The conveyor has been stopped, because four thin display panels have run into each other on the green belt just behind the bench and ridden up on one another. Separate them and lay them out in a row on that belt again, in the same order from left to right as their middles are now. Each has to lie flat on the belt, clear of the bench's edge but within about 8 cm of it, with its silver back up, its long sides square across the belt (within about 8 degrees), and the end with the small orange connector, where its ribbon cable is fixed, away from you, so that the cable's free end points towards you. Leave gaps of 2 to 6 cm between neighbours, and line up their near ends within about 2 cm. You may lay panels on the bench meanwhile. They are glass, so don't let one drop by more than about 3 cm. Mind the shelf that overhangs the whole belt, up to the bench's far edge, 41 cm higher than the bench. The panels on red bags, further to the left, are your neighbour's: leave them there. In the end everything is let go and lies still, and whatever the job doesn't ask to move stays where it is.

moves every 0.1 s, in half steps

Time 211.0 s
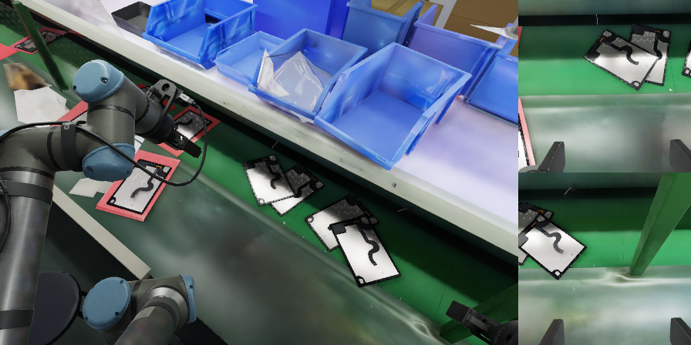C552 R594646276525589537581502441088 L450647383529589537580499440087

R497510500500500500460 L506510501500500500460
R496522498498502501460 L510522500498502501460
R494530499498502501460 L514530500498502501460
R494528499500502503466 L514530500498502501465
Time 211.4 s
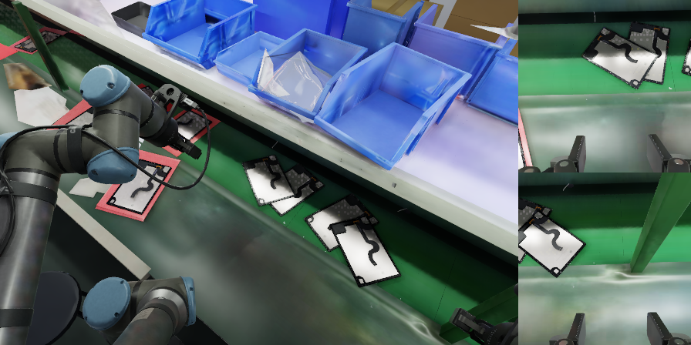C552 R594650276525590536580502440051 L451650383529589536580499439051

R494528499501502502481 L514530500497502500480
R494528499501502502490 L514530500497502500489
R496530498 L514532500498502501500
R496526498498502501500 L514528500
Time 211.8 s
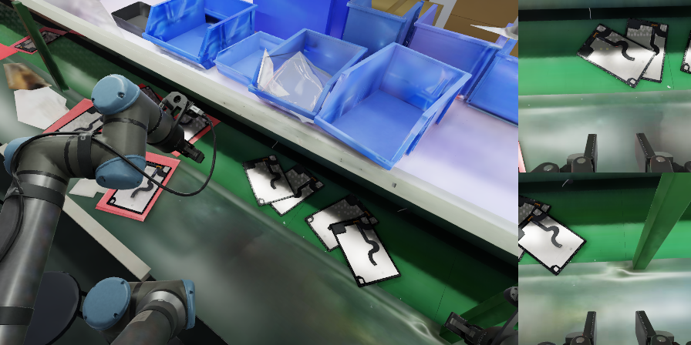C552 R593655275524590536580503440036 L454656383529589535579499439036

R496526498 L513528501498504501500
R494524499 L514526502
R494528499498502501500 L517530503
R496528501 L517530500498502501500
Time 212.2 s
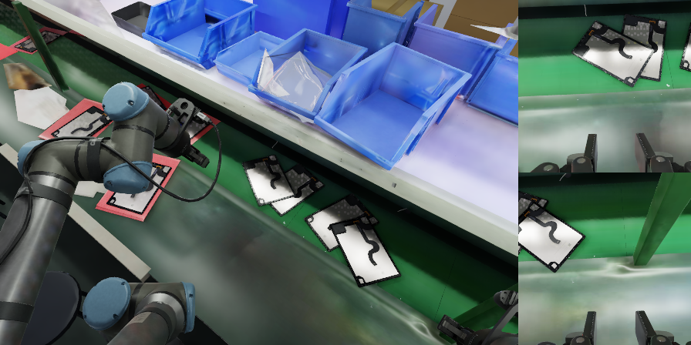C552 R592659275524590535579503439036 L456660383529590534578498437036

R496528501500504503500 L516530501
R496528501 L516528501497504500500
R494528499 L516530501
R496526501 L514526500
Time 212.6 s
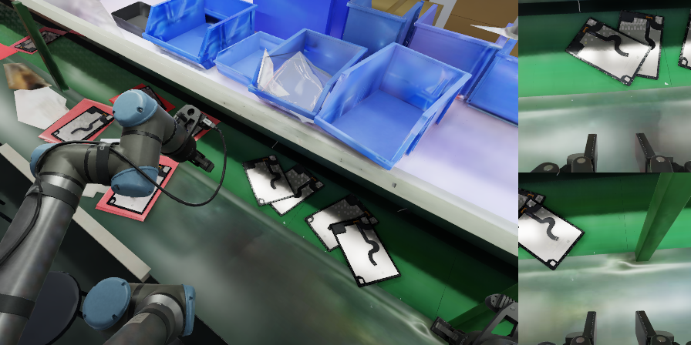C552 R591665275524591535578503438036 L459666383530590532577497436036

R496524501498502501500 L516526501498502501500
R496524501 L516526501
R494528502500504503500 L518530502497504502500
R496530501 L517530500
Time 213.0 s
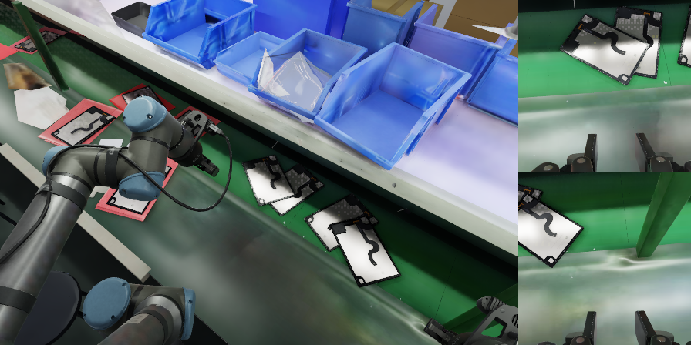C552 R590670275523591534577504436036 L462671383530591531576497435036

R497528502 L518528502
R496526501498502501500 L517528500498502501500
R494526502 L518528502
R496524501 L516526501498502501500
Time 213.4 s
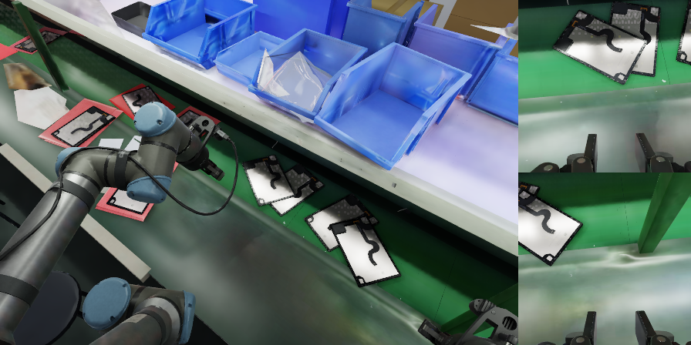C552 R589675275523592533576504435036 L466675383529591529575497434036

R497526502500502503500 L516526501497502500500
R497524502 L517526500
R495528503500504503500 L518528502497504500500
R495528503 L520528501
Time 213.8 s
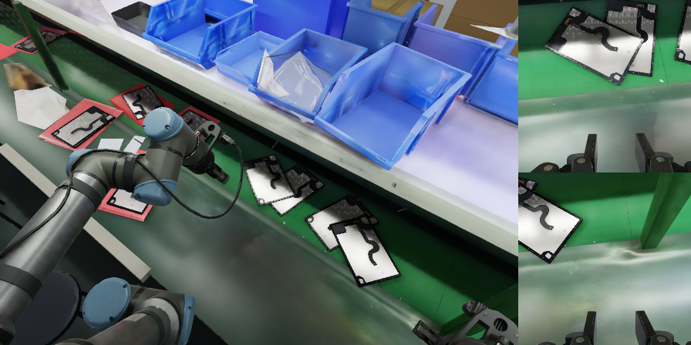C552 R589679276522592532575505434036 L469680384530591528574496433036

R497526502498504501500 L518528502497504502500
R497526502 L520528501
R497528502500502503500 L518528502
R497524502 L516524501500502500500
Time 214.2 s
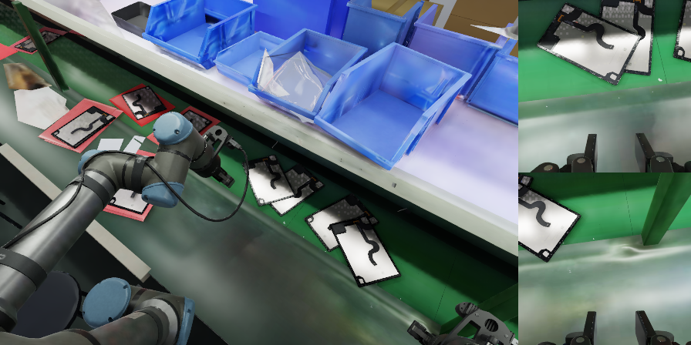C552 R588684276522592532574505433036 L472685384530592526573496432036

R497524502500502503500 L517524500498504501500
R497524502 L518524502
R496528505500504503500 L521526502497504502500
R496526505 L520528501
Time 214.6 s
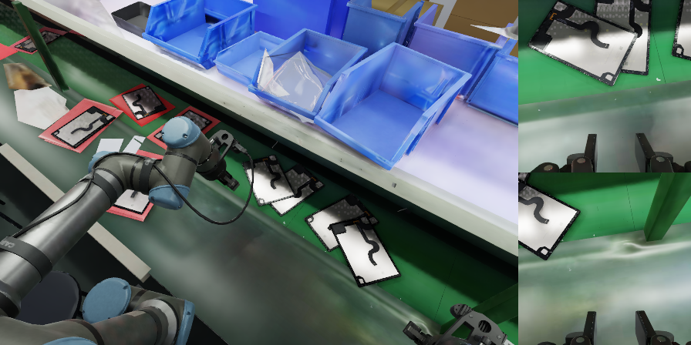C552 R587688277521593531573506432036 L475690384529592524571496430036

R496526505500504503500 L520528501
R495526503 L520526501498502501500
R495526503497502502500 L520526501498504501500
R495524503 L518522502
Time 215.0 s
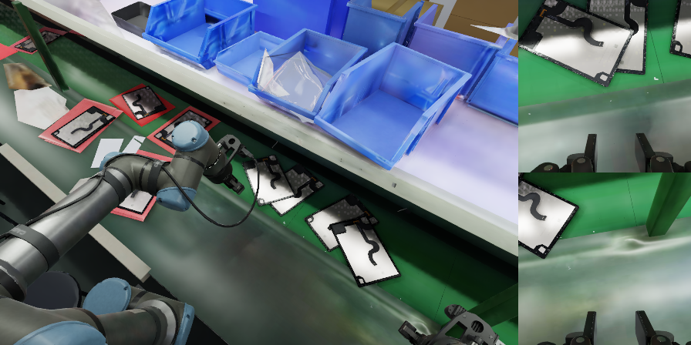C552 R587692277520593530572507431036 L479694384529593523570495429036

R496524505500502503500 L518522502498504501500
R496524505500504503500 L520524501
R496524505 L523526501496504501500
R496524505 L524524503
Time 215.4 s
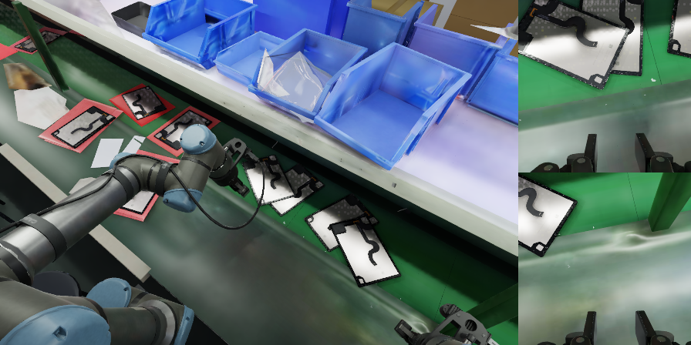C552 R586697278519594529571507429036 L483699384529593521569495428036

R497526507500502503500 L521526502498504501500
R497526507 L523524501
R496526505500504503500 L521526502498504501500
R497522502 L520522501
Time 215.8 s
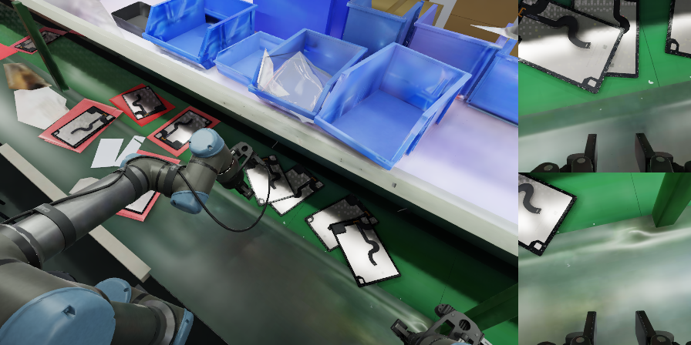C552 R586702279519594528569508428036 L487703385529594519567494426036

R496520505500504503500 L520522501497504502500
R497520507 L523520501
R499524508500504503500 L524522503497504502500
R497524507 L524522503
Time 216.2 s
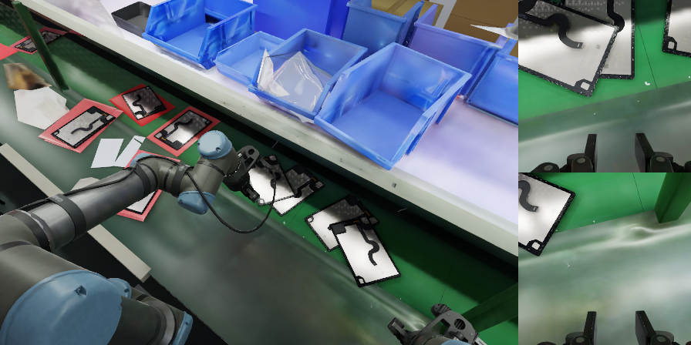C552 R585705280518594528568509427036 L490707385529594517566494425036

R497524507500504503500 L524522503498504501500
R497522507 L526522502498504501500
R497524507498504504500 L524522503
R497520507 L521518502498502501500
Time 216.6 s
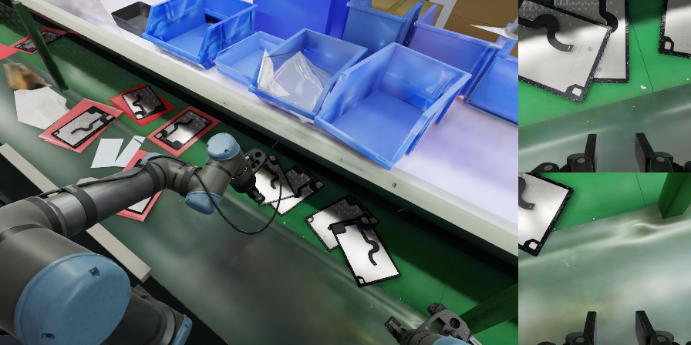C552 R585709282517595527566509426036 L495711385528595516564493424036

R497520507 L521520502498502501500
R499520508500502503500 L524518503497504502500
R497522510 L527520503
R497522510500504503500 L527520503498504501500
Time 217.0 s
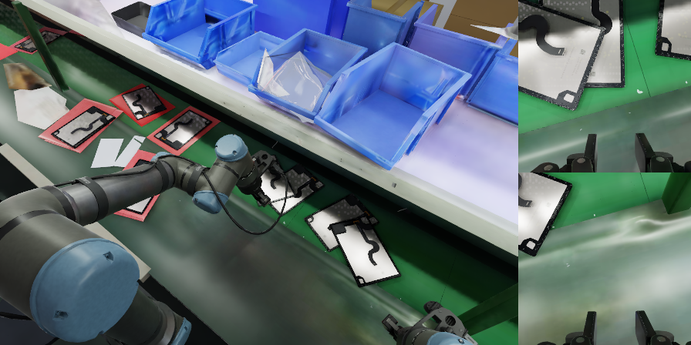C552 R584713283516595526565510425036 L499715385528595513563493423036

R497520510500504503500 L526522502498504501500
R499522508 L526520502
R499522508500504503500 L527520500497504502500
R499520506 L524518503
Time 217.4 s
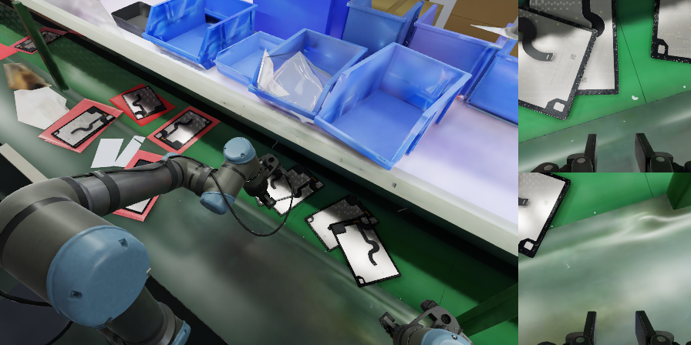C552 R584717285515595526563511423036 L504718385527596512561492421036

R499518508500504503500 L524518503498504501500
R498516511498502504500 L526518502498504501500
R499518513498504504500 L528518502
R499516513 L528518502497504502500
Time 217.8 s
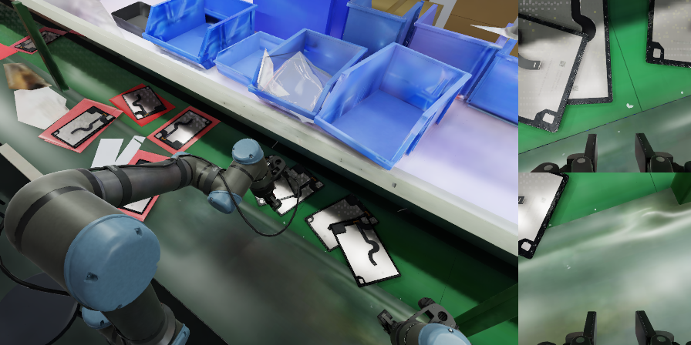C552 R584720286514596524562511422036 L508721386527596510559492420036

R499518513500504503500 L527518500
R498518511500504503500 L528518502497506502500
R499518513501504504500 L528518502
R500514510 L524516503498504501500
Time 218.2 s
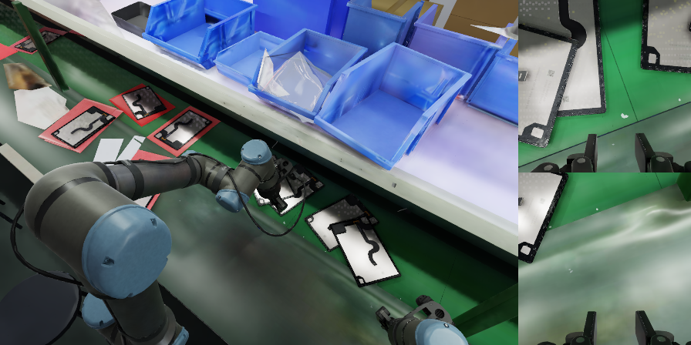C552 R584723289513596524560512421036 L513725386526596507557491419036

R500516510500504503500 L526516499498504501500
R501514512 L527514500497504502500
R500516514498504504500 L530516501497504502500
R500514517501504504500 L528516502497504502500
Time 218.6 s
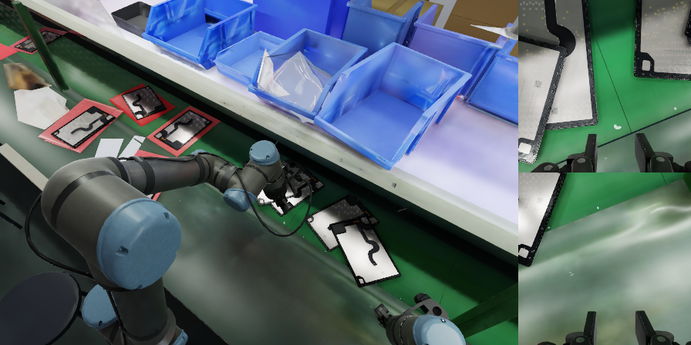C552 R584726290512597523558512420036 L517727386525597505556490418036

R500514517501504504500 L530516501
R502514516500504503500 L530514501497506502500
R500514514500504503500 L530516501
R502512513 L526514502
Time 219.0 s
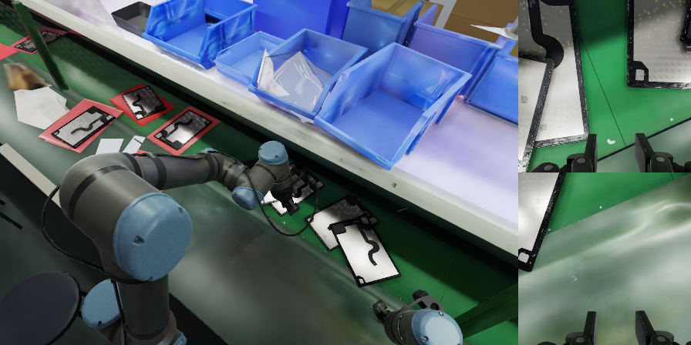C552 R584729293510597523555514418036 L523730386524597503553489416036

R502510516500504503500 L527514500498504501500
R502510516500504503500 L528512502497504502500
R501510519501504504500 L532512500497506502500
R503512518501504504500 L532512500497504502500
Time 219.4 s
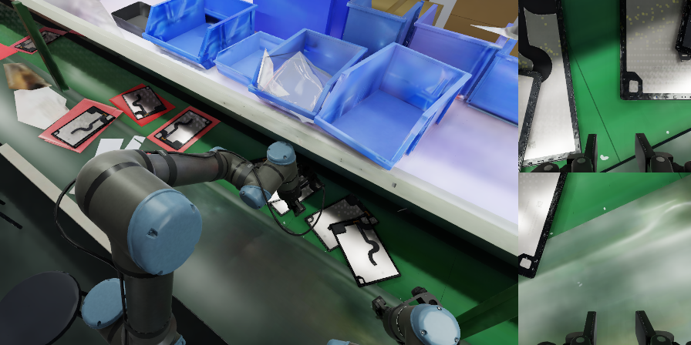C552 R584731296508597522553515417036 L528732386523597501551489415036

R504510519 L532514500497506502500
R503510518500504503500 L530514501497506502500
R503510518500504503500 L532514500497506502500
R502510516501506504500 L529510499
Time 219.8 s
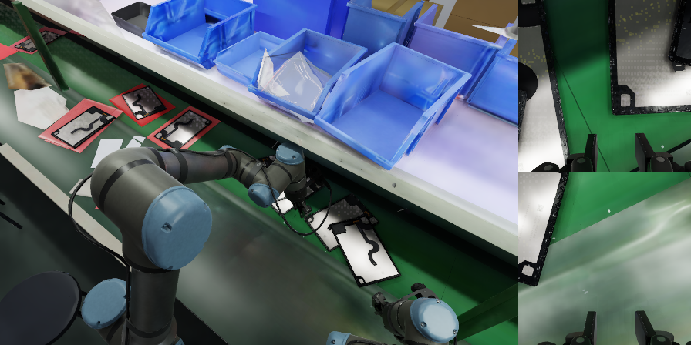C552 R584733299507597522551515415036 L534734386522598498548488413036

R503508518501504504500 L529510499498504501500
R504508519501504504500 L529510499497504502500
R506508523500504503500 L532510500498506504500
R505508521500506503500 L532510500498506504500
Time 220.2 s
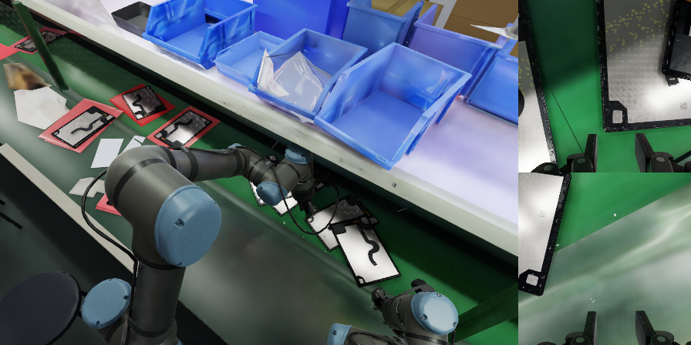C552 R585734302505597522549516414036 L538736386520598496547487413036

R505506521500506503500 L532510500498506504500
R505506521501504504500 L532510500
R505506521501504504500 L532508500497504502500
R504508519 L529508499
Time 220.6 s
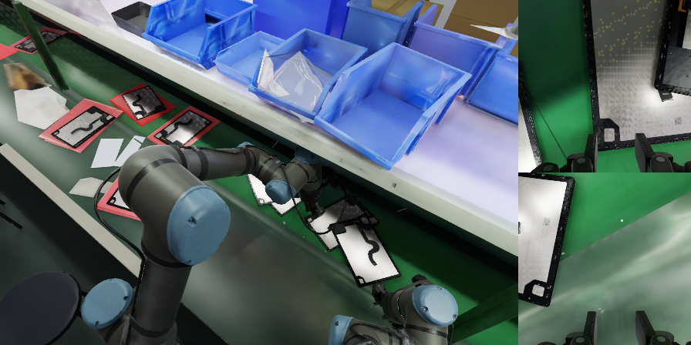C552 R586736306504598521546517413036 L545737386518598494544487411036

R505506521500504503500 L530508501497506502500
R506504523500504503500 L530508498497506502500
R507504524501506504500 L532506500497506502500
R506506523501506504500 L533506499497504502500
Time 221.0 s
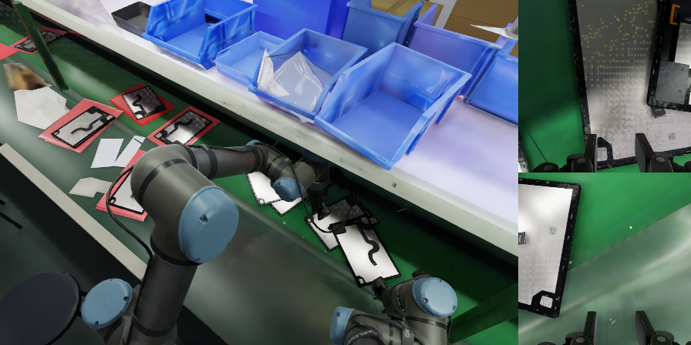C552 R586737310502598521543518412036 L549738386517598492542486410036

R507506524501504504500 L533506499498506504500
R507504524501504504500 L533508499498506504500
R507504524 L532508500498506504500
R507504520500504503500 L529506499
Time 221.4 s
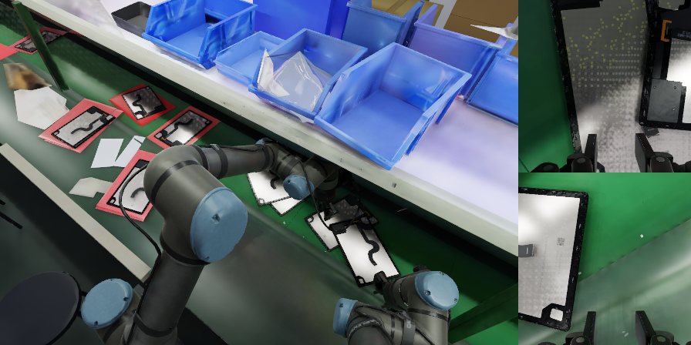C552 R588738314500598522541520411036 L555739386515598490539485409036

R506502523500504503500 L529504499497504502500
R506502523501506504500 L530504498497506502500
R508502526501506504500 L533504499497506502500
R510502525501506504500 L533504499498506504500
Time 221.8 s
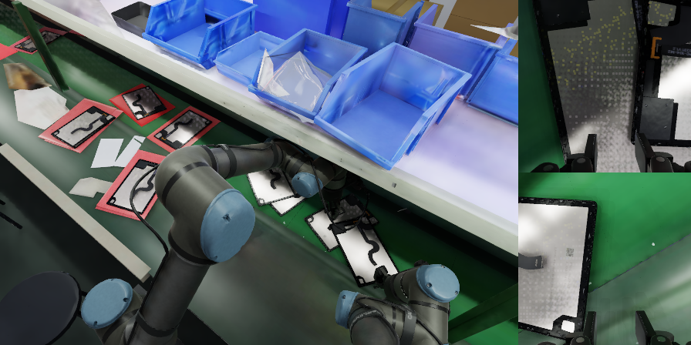C552 R589738318499598522538520410036 L561740386513598488536484408036

R510502527501504504500 L533504499498506504500
R508502526501504504500 L533504499498506504500
R510504527501504504500 L533506499497506502500
R509502523500506503500 L529504499
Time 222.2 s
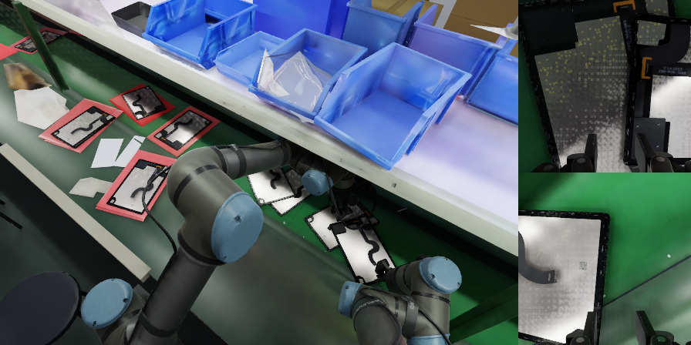C552 R591739323497597522534522409036 L567740386511598486533483407036

R509502523500506503500 L529504499497504502500
R509500523500504503500 L526502499498504504500
R509502523501504504500 L528504498498506504500
R509500520 L523502498
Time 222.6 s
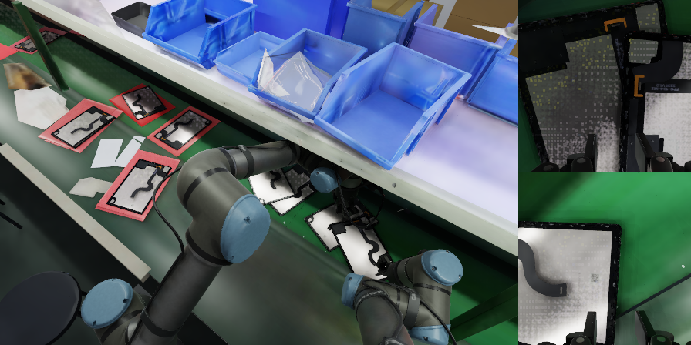C552 R592739327496597522531523408036 L572740386508598485531483407036

R508500519500504503500 L520502498498504501500
R508500519 L519502499
R506502515500504503500 L519504499498504501500
R506502513 L516504498
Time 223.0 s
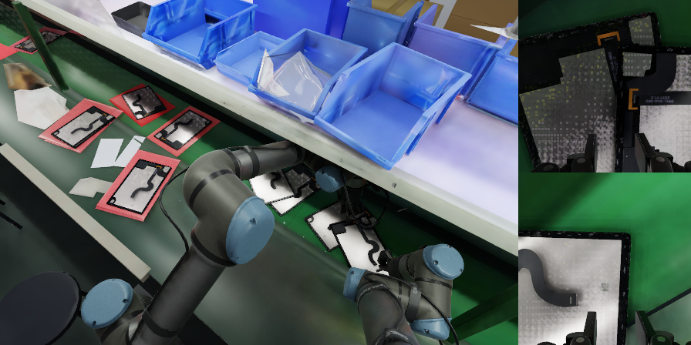C552 R593739330495597522529523407036 L575740386508598484530482406036

R505500511 L514502500500504503500
R505500511500502503500 L513502498
R505500511 L512502499
R504500509 L510504498498502501500
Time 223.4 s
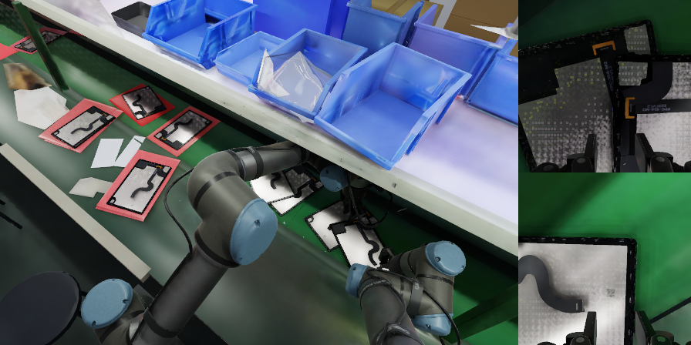C552 R594739332494597522528523407036 L578740386506598484529483406036

R504500509 L509502499
R503500508 L509502499
R503502508501502502500 L509502499
R503502505 L509504499498502501500
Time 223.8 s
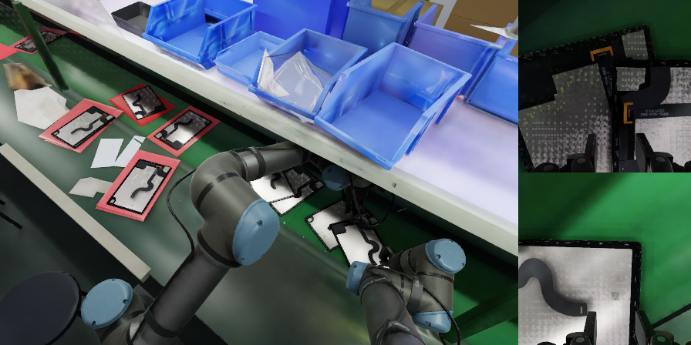C552 R595739334493597523528523407036 L579740386506598483528482406036

R503500505 L507502500
R503500505 L504502499
R502502503 L504504499
R501504502 L503508498
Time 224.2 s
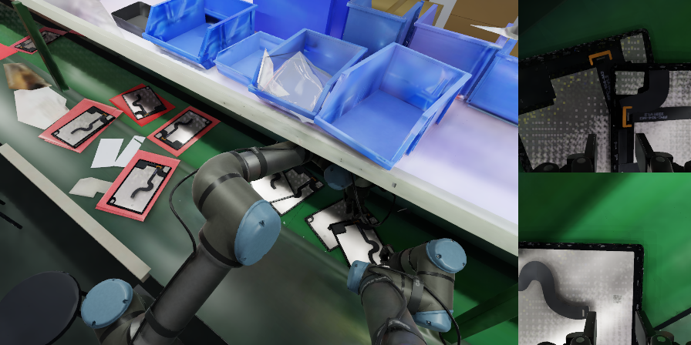C552 R595739334493597523527524407036 L580741386506598483527482406036

R501504502 L502508499
R501506502 L502508499
R501506502 L499510498
R500506500 L499510498
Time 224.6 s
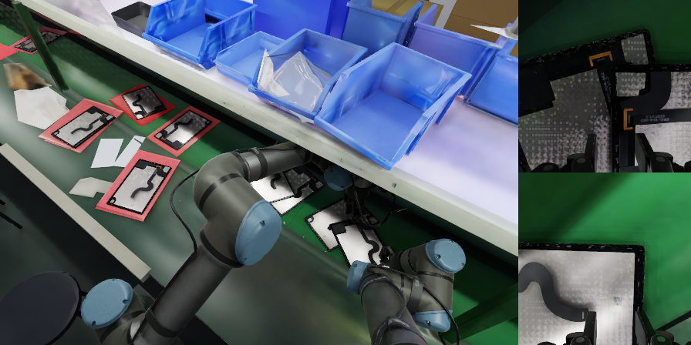C552 R595740335493597523527524407036 L580741386506598483527482406036

R500506500 L499508498
R500508500 L502508499
R500506500 L500508500
L500506500
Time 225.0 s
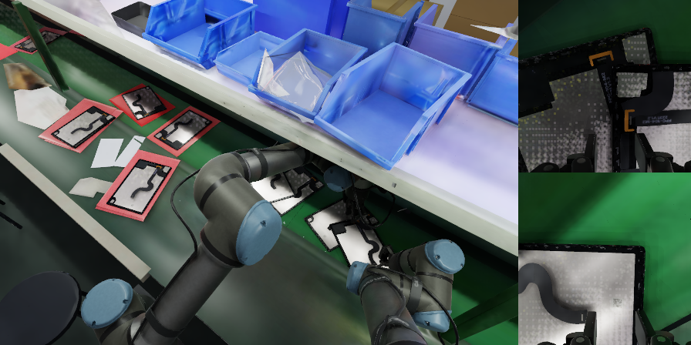C552 R595741335493597523527524407036 L580742386506598483527482406036

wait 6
R504500495 L504500495
R506500491500502500500 L509500491
R508500487 L511500488500502500500
R508496490 L510498490
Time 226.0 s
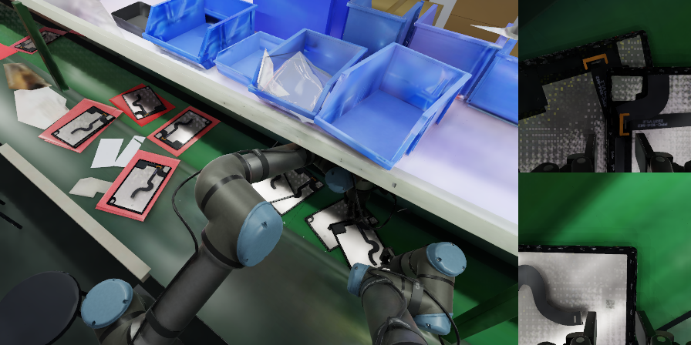C552 R596741333493597523526524406036 L581743385505598482527482406036

R507496493500502500500 L508498490
R504496495 L505498494
R502502496 L504500495
R502504499 L502500499
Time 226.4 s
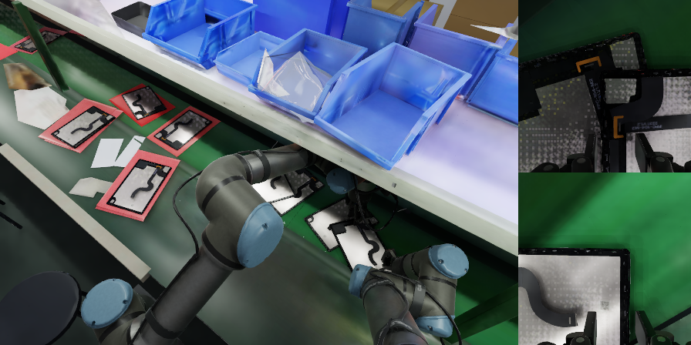C552 R597741332493597523525524406036 L582743384505598482526482405036

hold
R500504500
R500504500 L500502500
R500506500
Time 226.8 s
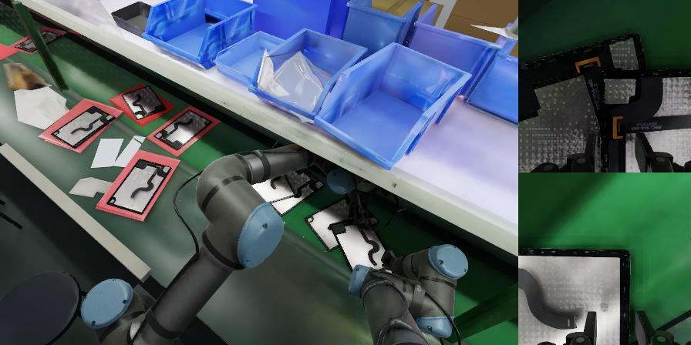C552 R597742332493597523525524406036 L582743384505598482526482405036

R500506500
R500506500 L500504500
R500506500 L500506500
R500506500 L500508500
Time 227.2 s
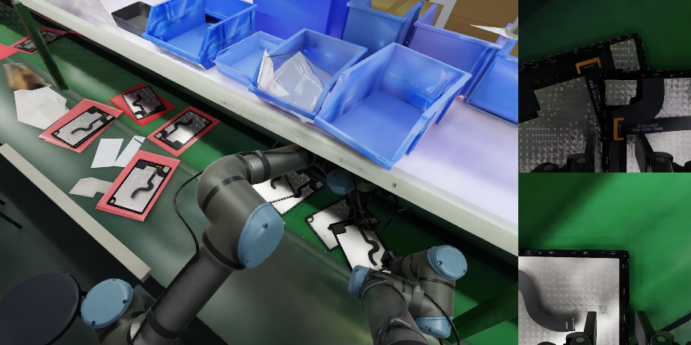C552 R597743332493597523525524406036 L582743384505598482526482405036

L500506500
R500504500 L500504500
L500504500
hold
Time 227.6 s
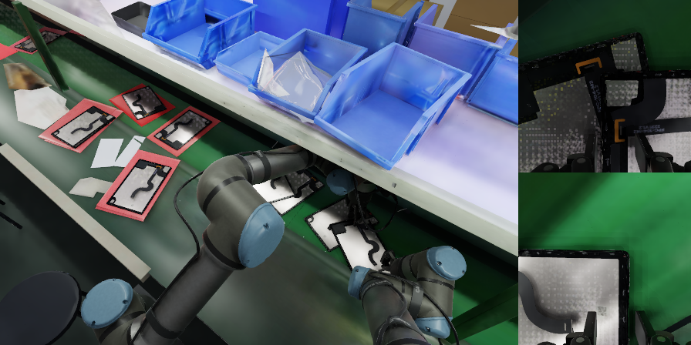C552 R597744332493597523525524406036 L582744384505598482526482405036

R500502500 L500504500
R500504500 L499504498
R500504500 L499506498
R500504500 L499506498
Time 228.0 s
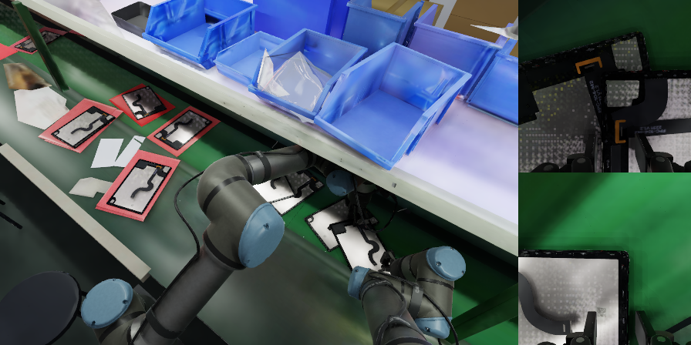C552 R597744332493597523525524406036 L582745384505598482526482405036

hold
R500504500
hold
hold
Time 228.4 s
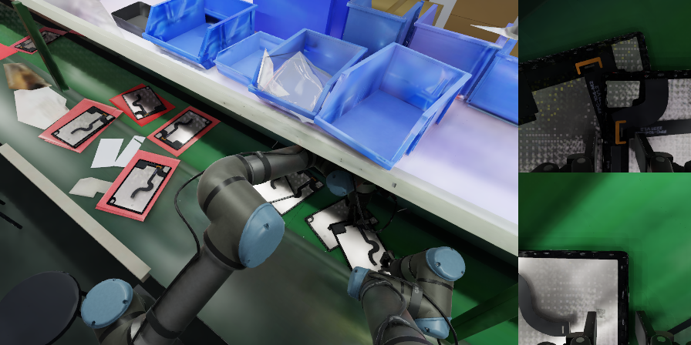C552 R597745332493597523525524406036 L582745384505598482526482405036

hold
hold
hold
hold
L500500500
L500498500
L500496500
L500494500
L500494500
L500494500
L501494502
L501496502
hold
L501498502
R500502500
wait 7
R500502500
hold
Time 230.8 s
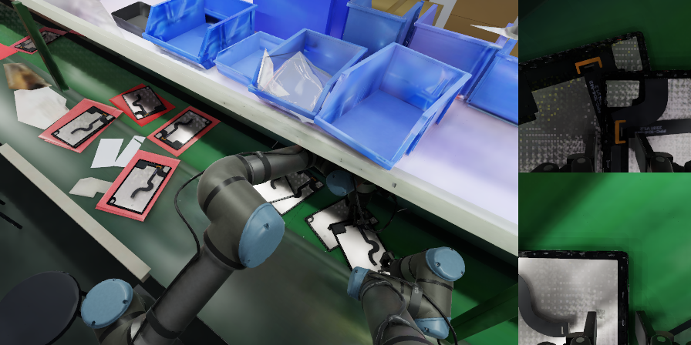C552 R597745332493597523525524406036 L582745384505598482526482405036

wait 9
R500502500
hold
R500504500
hold
hold
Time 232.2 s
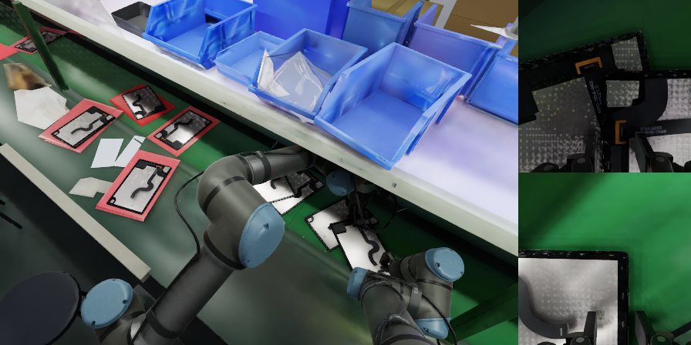C552 R597746332493597523525524406036 L582745384505598482526482405036

hold
hold
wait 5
R500494500
R500486500
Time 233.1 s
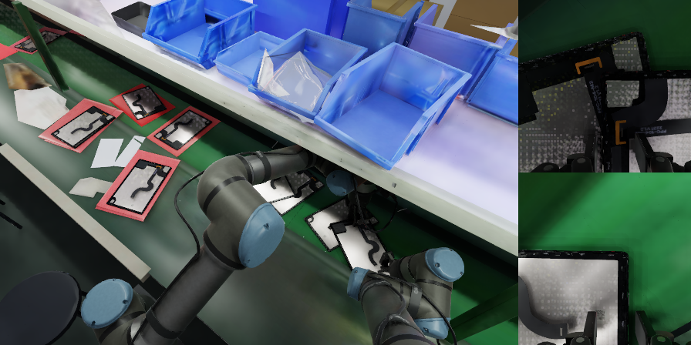C552 R597746332493597523525524406036 L582745384505598482526482405036

R500488500
R500490503
R500496503
R501498502
R501500502
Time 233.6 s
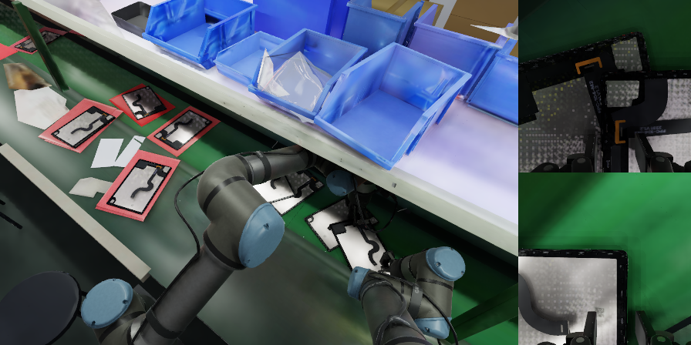C552 R597745332493597522525523406036 L582745384505598482526482405036

hold
hold
hold
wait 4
R501500502500500500482 L500502500500502500486
